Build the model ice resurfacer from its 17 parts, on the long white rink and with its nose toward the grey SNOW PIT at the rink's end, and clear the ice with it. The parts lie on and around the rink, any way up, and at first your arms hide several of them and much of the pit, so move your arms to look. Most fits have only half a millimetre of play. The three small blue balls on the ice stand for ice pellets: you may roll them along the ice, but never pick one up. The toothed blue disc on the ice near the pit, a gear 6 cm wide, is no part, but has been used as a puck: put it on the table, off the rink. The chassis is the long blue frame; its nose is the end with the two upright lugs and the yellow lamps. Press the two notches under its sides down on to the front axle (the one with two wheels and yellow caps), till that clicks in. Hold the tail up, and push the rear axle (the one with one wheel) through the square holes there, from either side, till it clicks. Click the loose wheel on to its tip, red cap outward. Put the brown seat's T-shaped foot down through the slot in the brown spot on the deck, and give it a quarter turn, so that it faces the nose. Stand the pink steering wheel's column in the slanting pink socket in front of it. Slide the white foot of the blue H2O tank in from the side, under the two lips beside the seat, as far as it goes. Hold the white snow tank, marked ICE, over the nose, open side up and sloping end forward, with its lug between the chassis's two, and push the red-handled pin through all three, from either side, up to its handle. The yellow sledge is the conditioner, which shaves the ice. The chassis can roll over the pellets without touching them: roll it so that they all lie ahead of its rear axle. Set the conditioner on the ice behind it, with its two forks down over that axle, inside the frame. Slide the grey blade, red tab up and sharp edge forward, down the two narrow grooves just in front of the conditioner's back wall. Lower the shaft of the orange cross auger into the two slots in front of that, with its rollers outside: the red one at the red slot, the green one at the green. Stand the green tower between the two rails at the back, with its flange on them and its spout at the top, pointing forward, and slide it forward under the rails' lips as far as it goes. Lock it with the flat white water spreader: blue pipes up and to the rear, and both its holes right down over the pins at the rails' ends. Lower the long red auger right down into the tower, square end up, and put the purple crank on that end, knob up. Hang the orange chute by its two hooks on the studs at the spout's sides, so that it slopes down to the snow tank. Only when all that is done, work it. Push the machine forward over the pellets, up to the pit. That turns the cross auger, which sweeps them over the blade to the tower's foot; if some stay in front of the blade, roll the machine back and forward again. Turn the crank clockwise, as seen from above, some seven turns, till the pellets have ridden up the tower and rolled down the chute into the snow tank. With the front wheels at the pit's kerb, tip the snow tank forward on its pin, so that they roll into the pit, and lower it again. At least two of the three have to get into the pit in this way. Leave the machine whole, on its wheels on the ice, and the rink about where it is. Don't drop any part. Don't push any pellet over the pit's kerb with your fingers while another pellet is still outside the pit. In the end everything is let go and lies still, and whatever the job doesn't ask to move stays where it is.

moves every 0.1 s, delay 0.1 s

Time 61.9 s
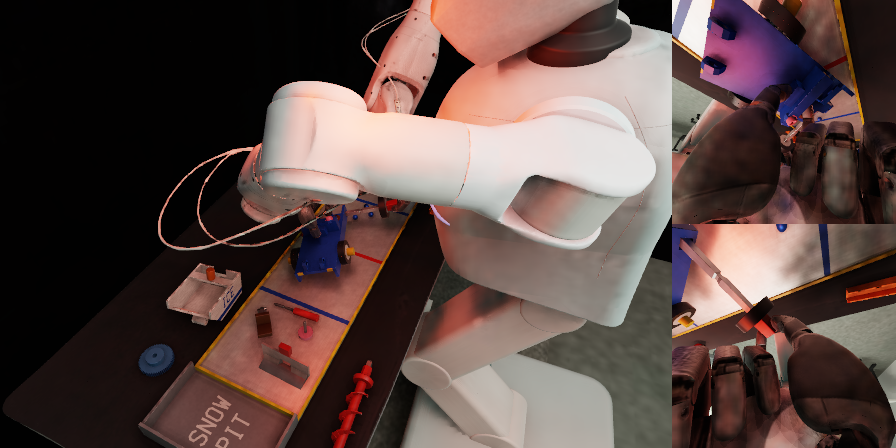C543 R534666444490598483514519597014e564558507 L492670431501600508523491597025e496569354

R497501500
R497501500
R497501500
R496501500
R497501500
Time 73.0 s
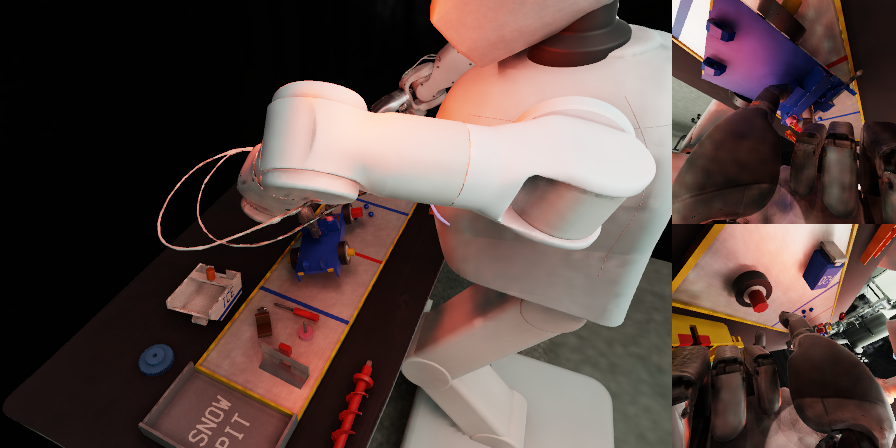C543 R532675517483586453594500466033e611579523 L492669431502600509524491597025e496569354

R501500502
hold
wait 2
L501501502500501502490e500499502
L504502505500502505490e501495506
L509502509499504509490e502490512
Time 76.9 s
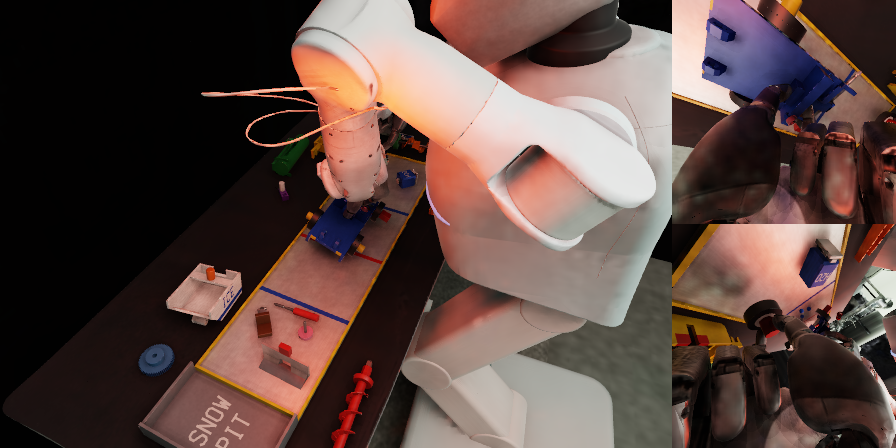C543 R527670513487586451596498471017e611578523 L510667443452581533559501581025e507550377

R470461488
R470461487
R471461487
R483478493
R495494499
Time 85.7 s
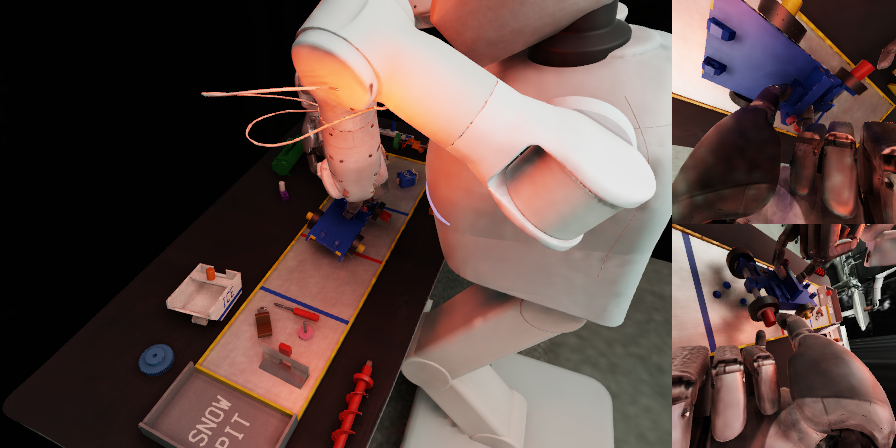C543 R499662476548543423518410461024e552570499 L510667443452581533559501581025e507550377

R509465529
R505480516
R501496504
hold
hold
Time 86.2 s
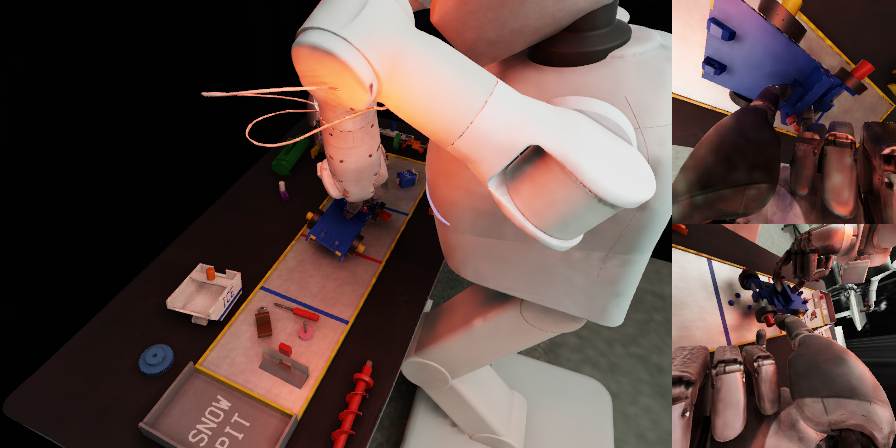C543 R501651484548543423518410461021e557562503 L510667443452581533559502581025e507550377

hold
R500503504502501500500e500499500
R500511514507501502500e501500501
R499521526513500505500e501501501
R498528538519498507500e501502502
R497531548523496509500e501503502
R496530556525494512500e502503502
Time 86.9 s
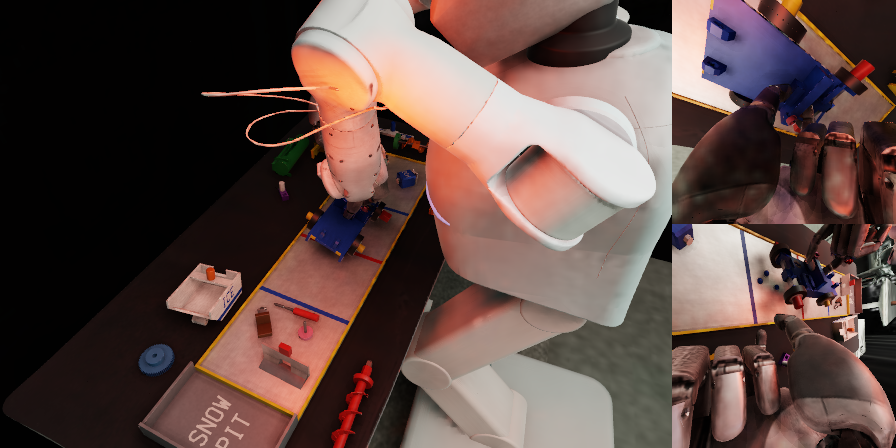C543 R501663501543568441528427437021e558563504 L510667443452581533559502581025e507550377

R495526560526491513500e502503503
R493521561526487514500e502504503
R491515558525483514500e502504503
R490509551523480514500e502504503
R489504541519478513500e503503503
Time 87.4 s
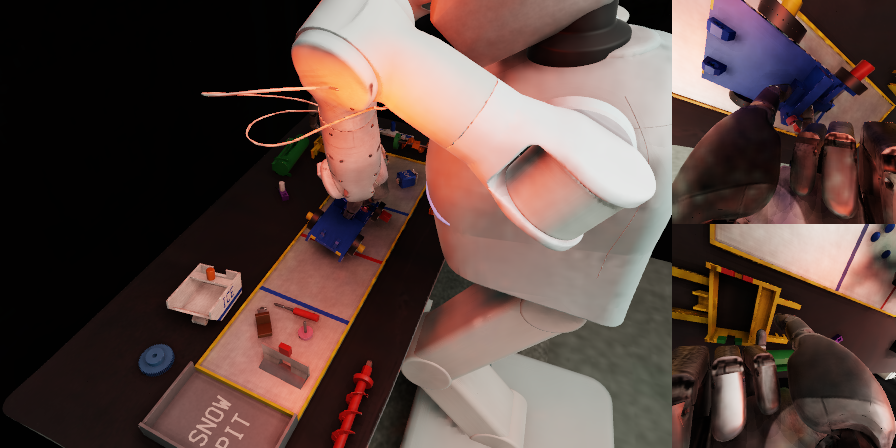C543 R497673530531594486558470425021e558565505 L510667443452581533559502581025e507550377

R490502530516478510500e502503502
R492501521513479508500e502503502
R494500514510481506500e502502502
R497500508506486504500e501501501
R498500503503492502500e501501501
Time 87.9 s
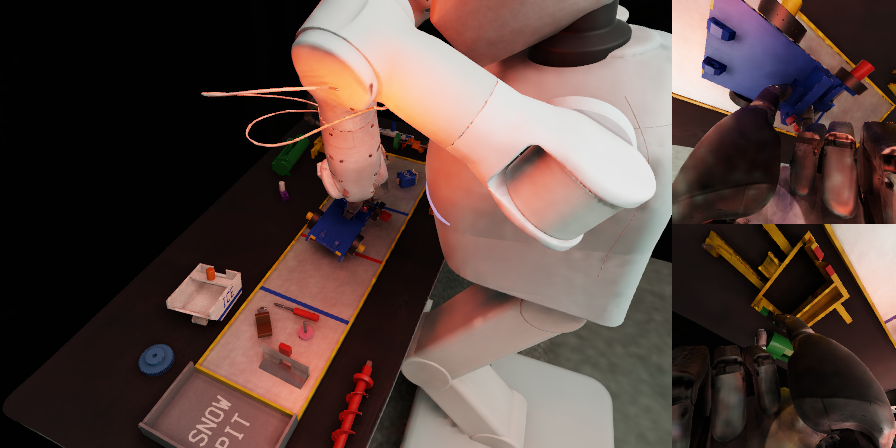C543 R492674543512597521587500451021e559567506 L510667443452581533559502581025e507550377

R499500501501497501500e500501500
hold
hold
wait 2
L499502501499500499490e499502500
L498506502497499495490e496508498
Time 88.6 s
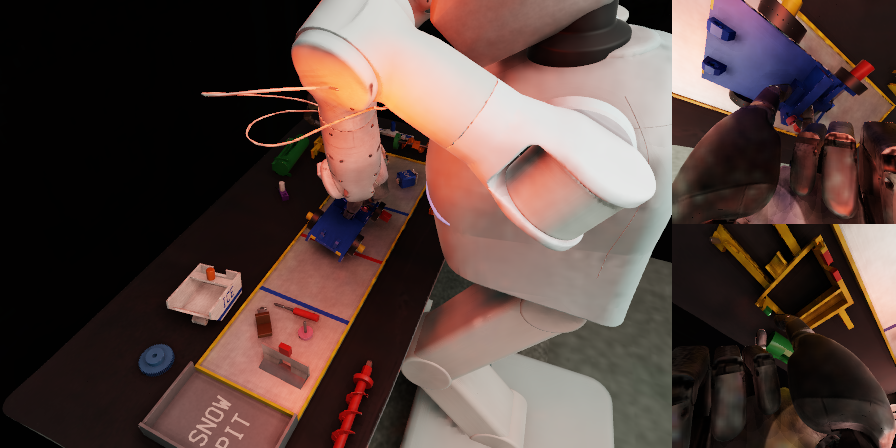C543 R492674544511597522588501453021e560567506 L510667443453582532559502581025e506551377

L496509504494498491490e492514496
L495510504493499489490e490518495
L494509504494500487490e490521494
L494508503494500486490e490522493
L494506502495501487490e492521493
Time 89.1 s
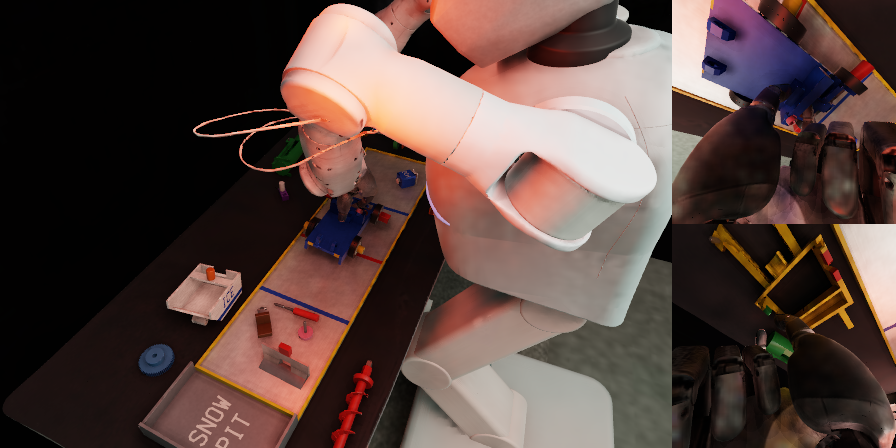C543 R492674544511597522588501453021e560567506 L507672445469592522557500582025e503558375

L495504501497501490490e494517495
L497502500499501494490e497510497
Le499503498
hold
hold
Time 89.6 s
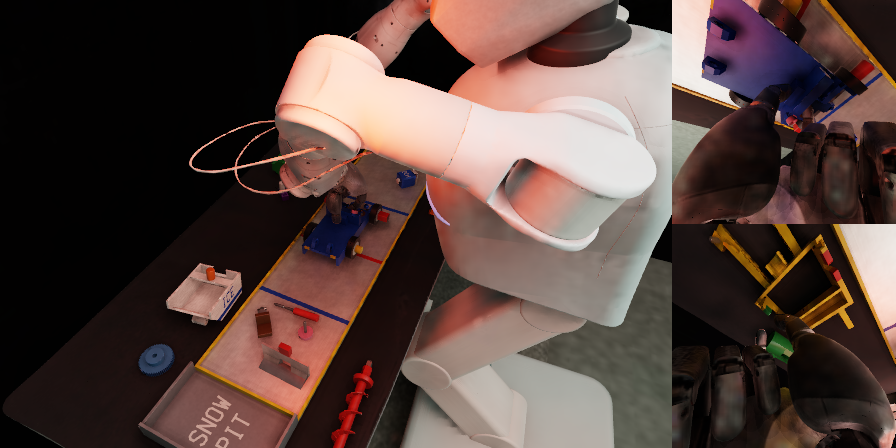C543 R492674544511597522588501453021e560567506 L505673445481596519558496581025e500565373

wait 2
L501502500
L501504500
L500505500
L500505500e496509494
L502503503e497510494
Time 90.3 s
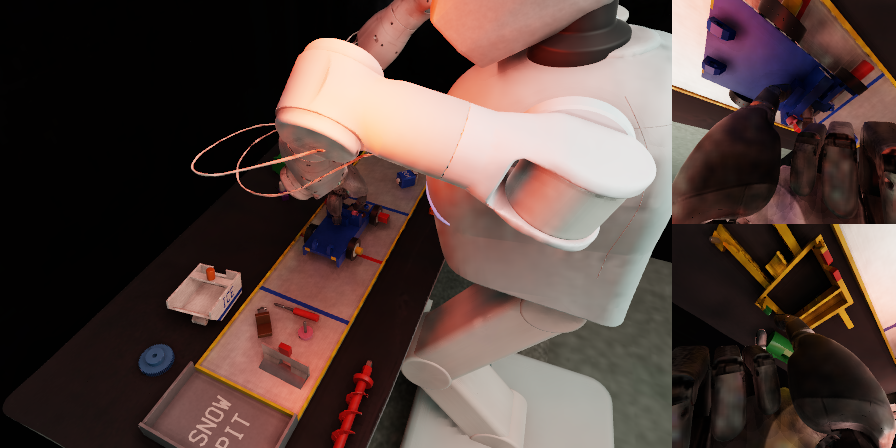C543 R492674544511597522588501453021e560567506 L506675446481596519559495581025e500566373

L503502506
L504501507
L504501507
L504501507
L504501507e499508499
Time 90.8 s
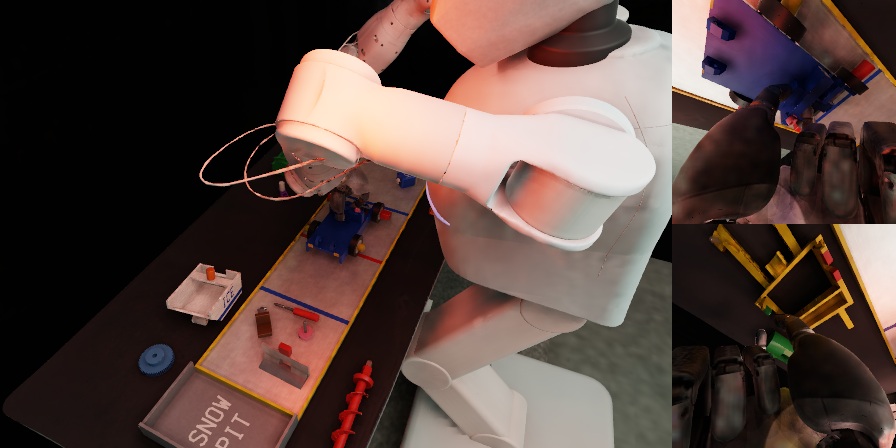C543 R492674544511597522588501453021e560567506 L507675449481596519558495581025e500569374

L503501507e498509498
L503501506
L503501505
L503500504
L502501504
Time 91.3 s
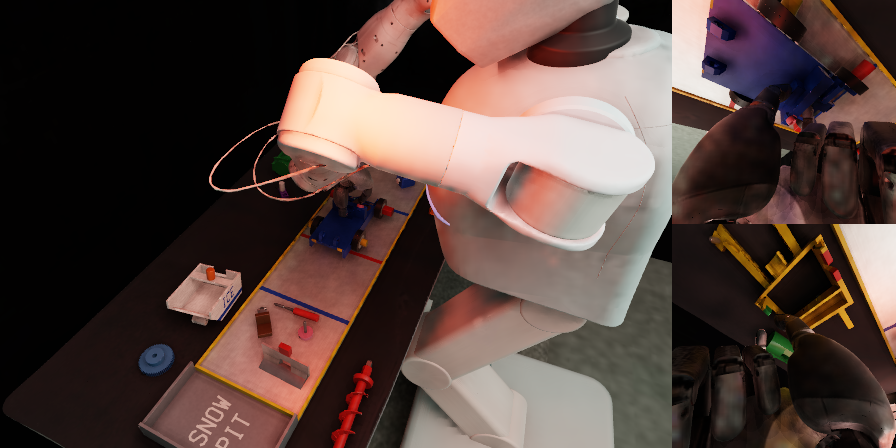C543 R492674544511597522588501453021e560567506 L509675453481596519558495581025e500572374

L502501504
L502501503e499506498
L502501503e498506497
L501501502
L501501502
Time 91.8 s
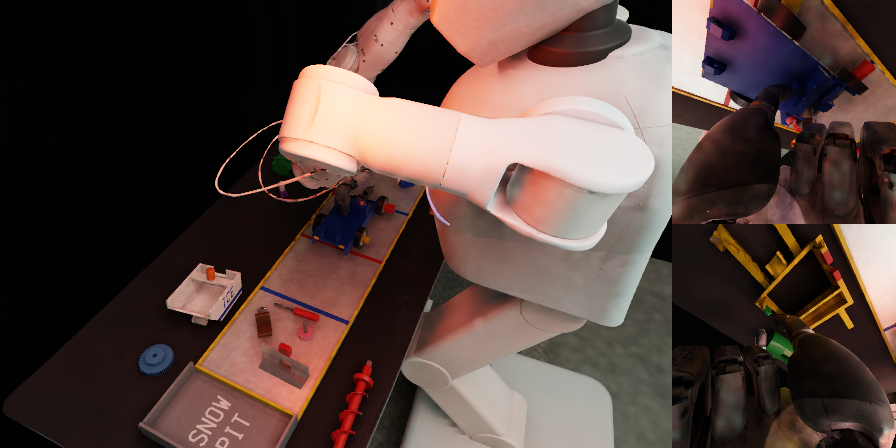C543 R492674544511597522588501453021e560567506 L510675455481596520558495581025e500573375

L501501502
L502501502
L502500502
L502500503
L502501503
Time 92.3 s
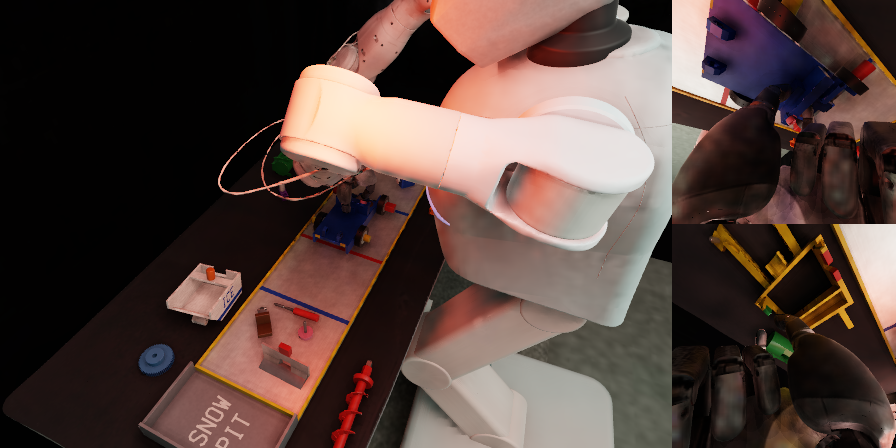C543 R492674544511597522588501453021e560567506 L511675457481596519558495581025e500574376

L502501503e499505498
L501500503e499505498
L501501502
hold
hold
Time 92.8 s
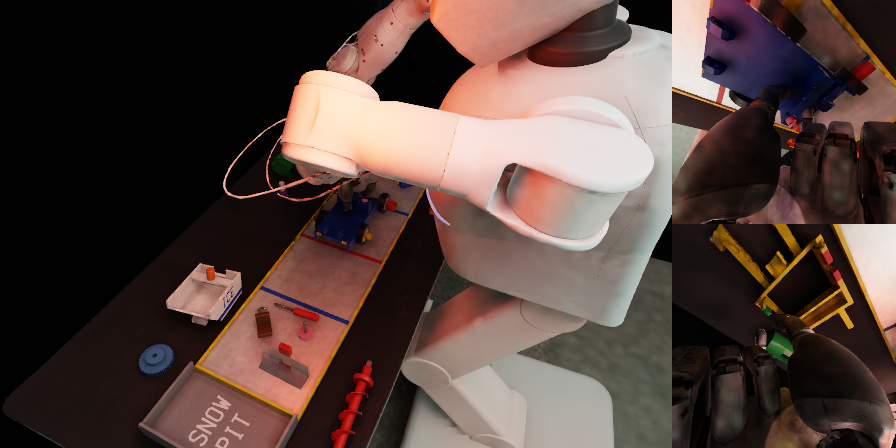C543 R492674544511597522588501453021e560567506 L512675458481596519558495581025e500575376

hold
hold
hold
L500500499500499500515
L500500499500499500515
L500500500500500500513
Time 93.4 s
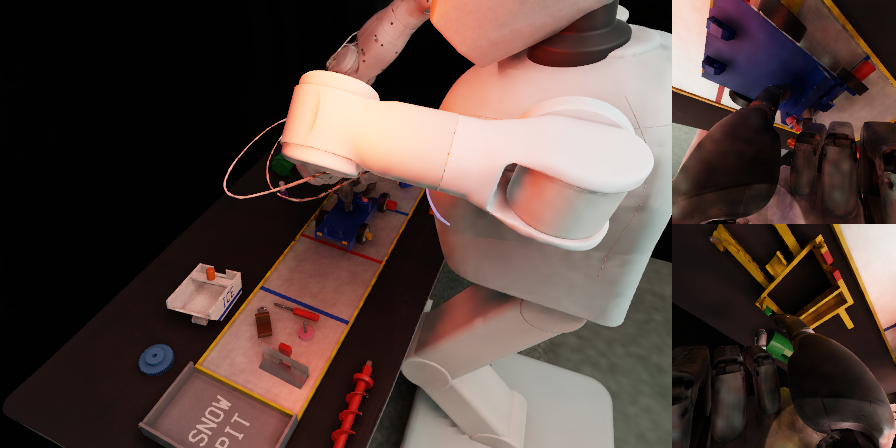C543 R492674544511597522588501453021e560567506 L512675458481596519558495581033e500575376

hold
hold
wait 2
L501492498
L503483497
L502480497
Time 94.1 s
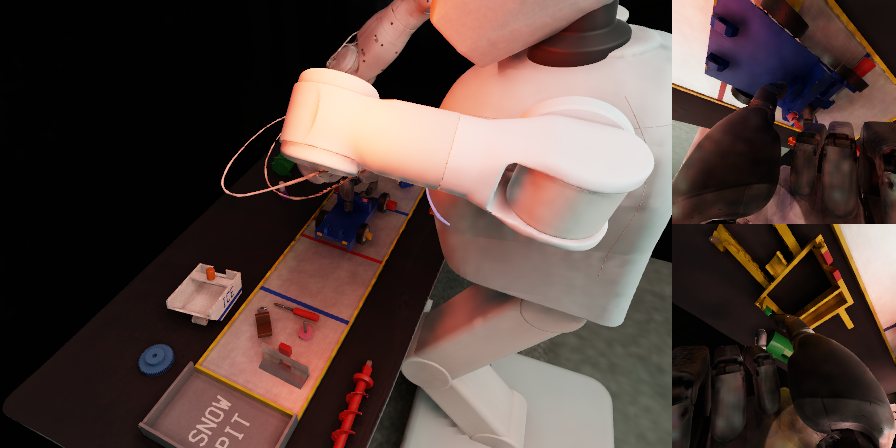C543 R492674544511597522588501453021e560567506 L513673458481596519558495581035e500573375

L503481496
L503474502500500500512
L503467509500500500512
L501480507500500501506
L500496501
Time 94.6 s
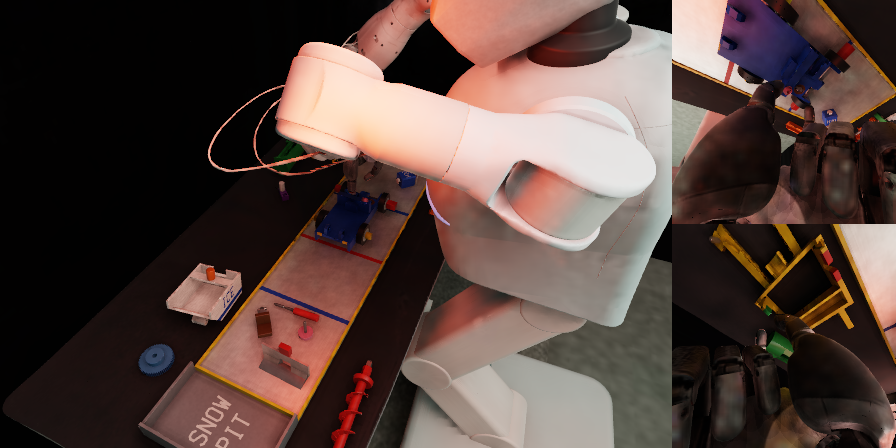C543 R492674544511597522588501453021e560567506 L514660459481596519558495581045e500565373

hold
hold
hold
hold
R505485498500500500530
R510470496500500500530
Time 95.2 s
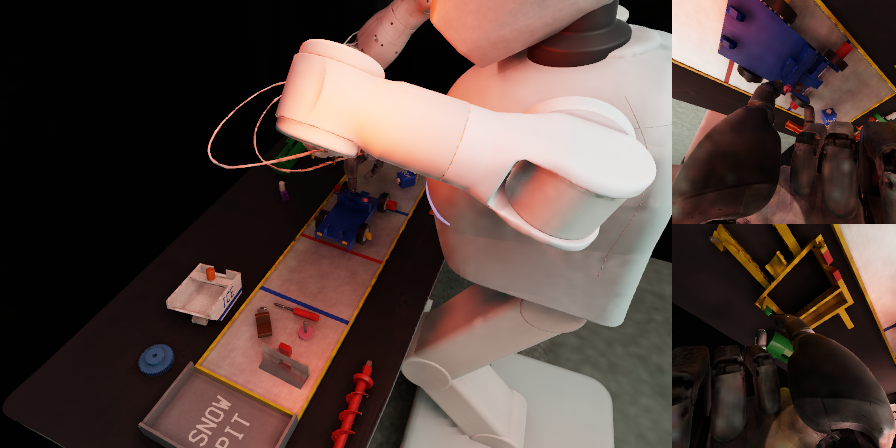C543 R493672543511597522589500454035e560565506 L514659459481596519558495581046e500565373

R506480499501500500514
R501495501
hold
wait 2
R505501502499501500500e503500502
R515503506498503500500e510499507
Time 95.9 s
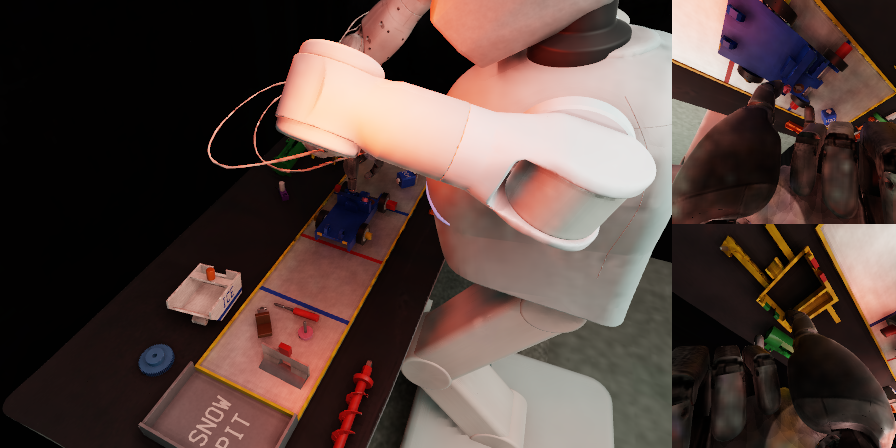C543 R495666543511597523588501453049e564559508 L514659459481596519558495581046e500565373

R527505510497505501500e519498512
R539508511496507503500e528497517
R548511509494509504500e536498520
R553513503492511504500e544500521
R555514494490512506500e551503520
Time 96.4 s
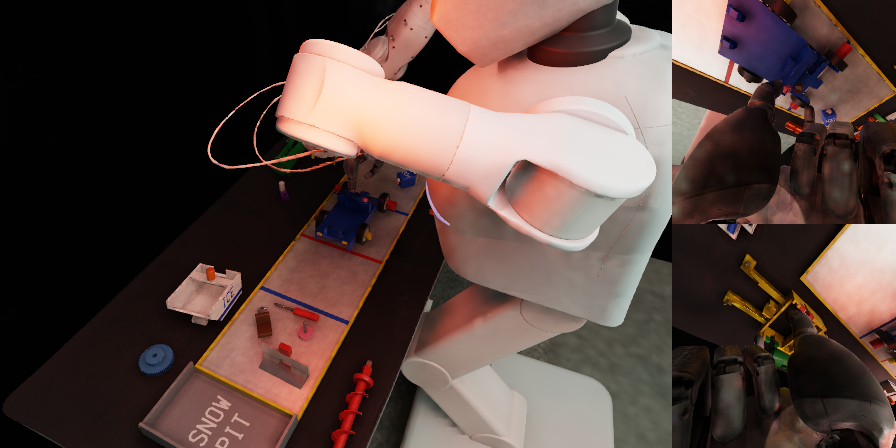C543 R517672547509599511581499441049e580559516 L514659459481596519558495581046e500565373

R553514483488512508500e555506517
R547513471487513510500e558510513
R537510461486513512500e559515509
R528506453485512513500e558519504
R517501450485512514500e554522499
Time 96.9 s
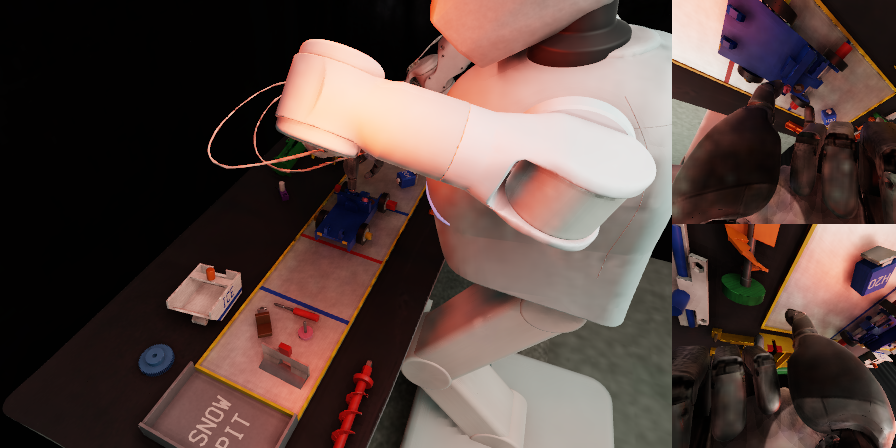C543 R540678529489598486566496425049e609564522 L514659459481596519558495581046e500565373

R507495449485512515500e549524495
R501489452486511515500e543524492
R496486458488509514500e536522490
R493485465490508512500e528520490
R495487475492506508500e523517491
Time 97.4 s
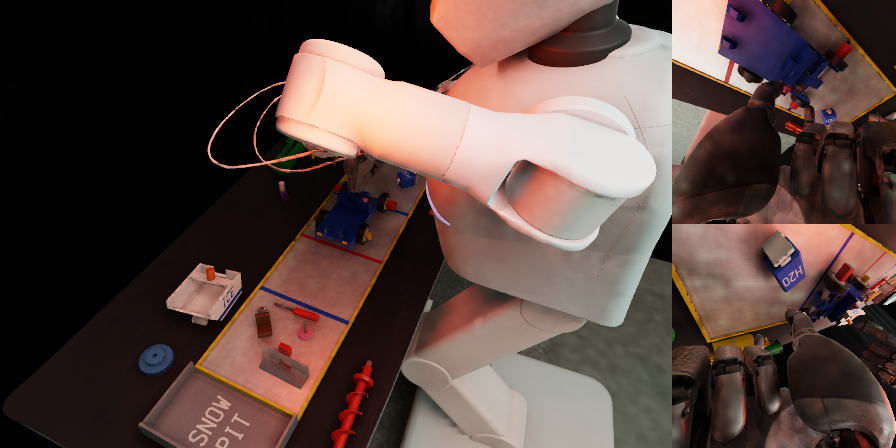C543 R540672507463587469554493416049e628574520 L514659459481596519558495581046e500565373

R500494483495504504500e521516491
R494493495499501503500e514512494
R498498499
hold
hold
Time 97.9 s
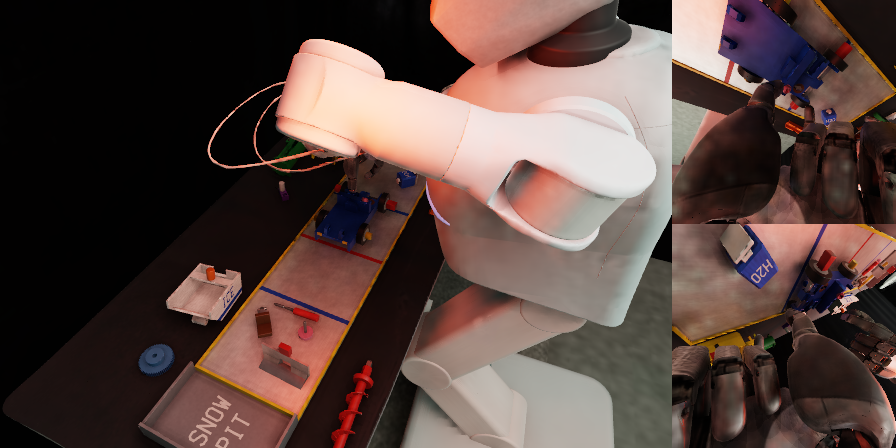C543 R539670501457583466551491414049e636580516 L514659459481596519558495581046e500565373

hold
R504503499500501500500e505504497
R513509497501503500500e516512491
R523514494503506500500e528519484
R529516493504508499500e534522477
R530514494505509499500e535520473
R525510496505508500500e530515474
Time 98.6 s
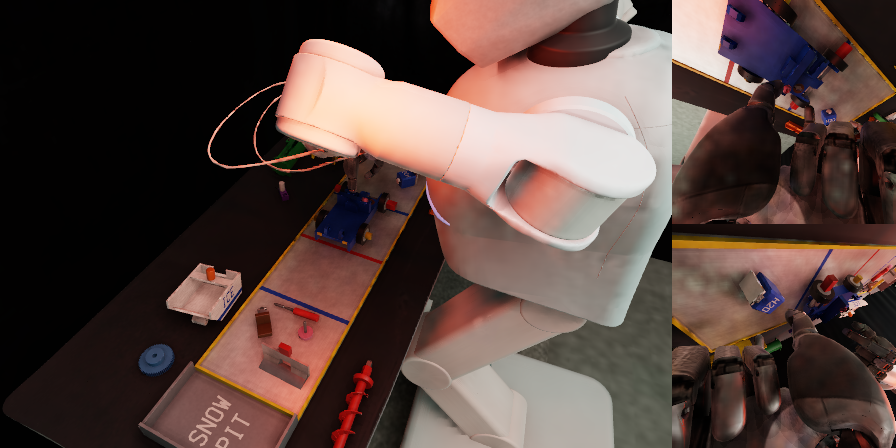C543 R549676499455585475543496410049e645586510 L514659459481596519558495581046e500565373

R516505498503505500500e519509482
R507502499e507503493
hold
hold
hold
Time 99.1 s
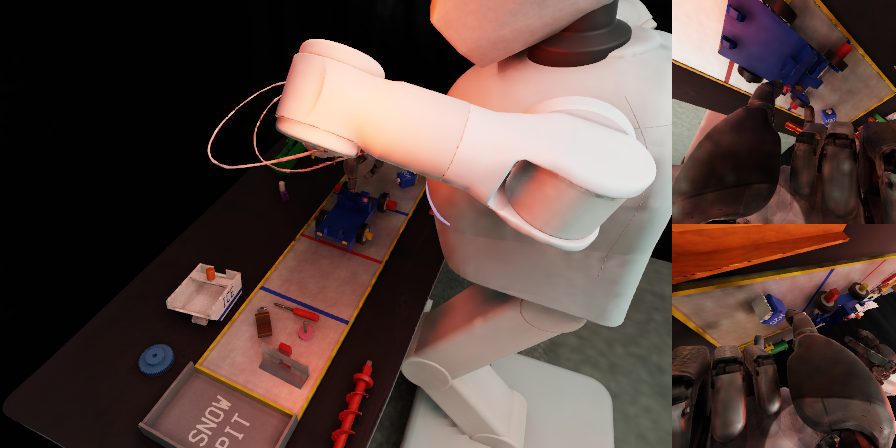C543 R555678498453586481538500407049e652590504 L514659459481596519558495581046e500565373

hold
R498505499
R496511498
R495510498
R496509498e490506507
R496510498e489505508
R496509499
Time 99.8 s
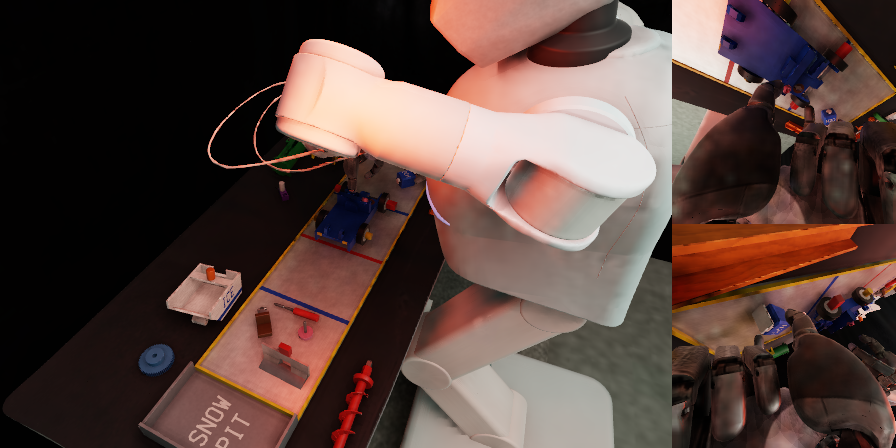C543 R553683497454587481538499407049e650594504 L514659459481596519558495581046e500565373

R497504499
R498504499
R498507499499501500500e494505503
R498505499e493502505
R498501500500500500460
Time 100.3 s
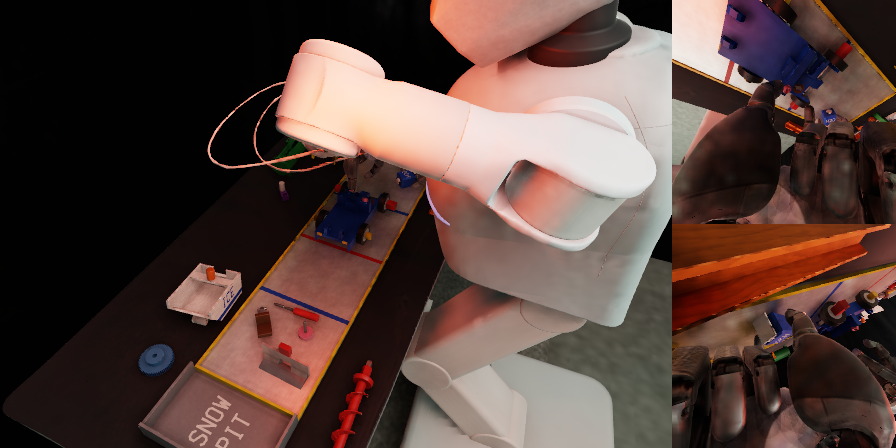C543 R552686496453586480537499407049e648597504 L514659459481596519558495581046e500565373

R499500500500500500460
R500500500500500500468
R500500500500500500468
R500500500500500500468
R500485500
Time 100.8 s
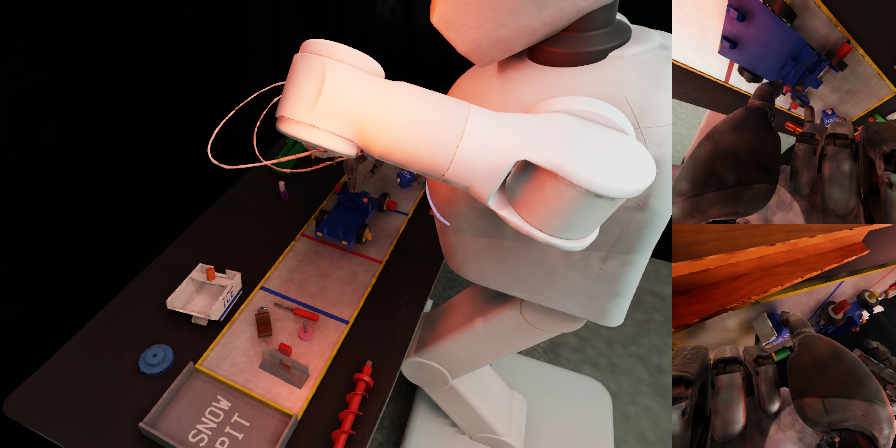C543 R552686496453586480537499407034e648596505 L514659459481596519558495581046e500565373

R500470500
R500482500
R501497500
hold
hold
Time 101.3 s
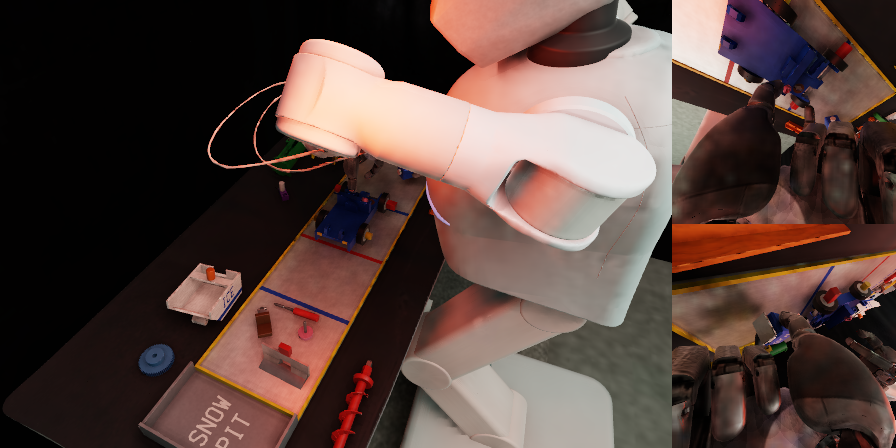C543 R552679496454586480537499407034e645589510 L514659459481596519558495581046e500565373

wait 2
R500500502e500499501
R500499509502499499490e497494503
R500497519504499499490e494488507
R499495525504498499490e490483509
R495492529504496499490e486480512
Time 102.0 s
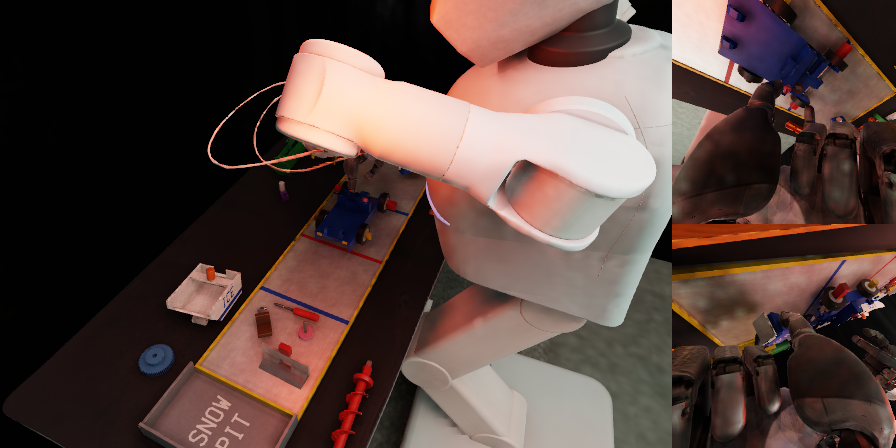C543 R552678502454587483538502407034e643585512 L514659459481596519558495581046e500565373

R489489529505495500490e481479513
R481488525504494501490e475480515
R472487518502493502490e469483515
R464486510501492504490e465487514
R457486499499491505490e462492512
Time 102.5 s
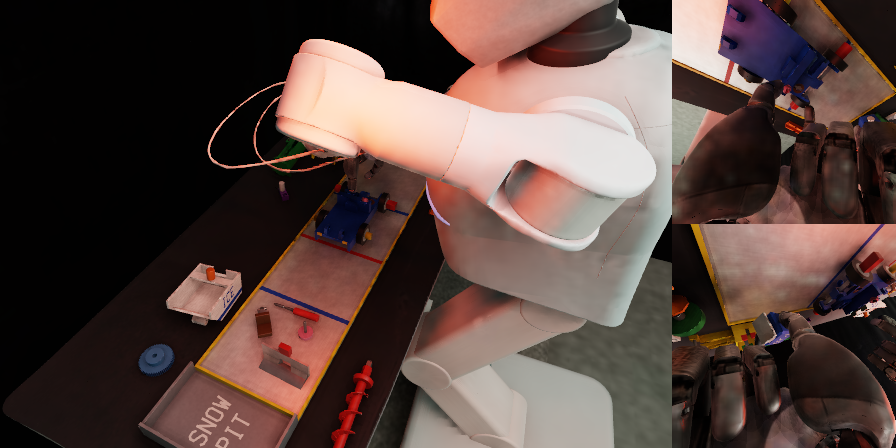C543 R541671515453587484547509412034e630576519 L514659459481596519558495581046e500565373

R452489487497490506490e460498511
R448489477495491508490e460505508
R450491468492492508490e462510505
R454493464490492508490e466514502
R458493463490494508490e469516500
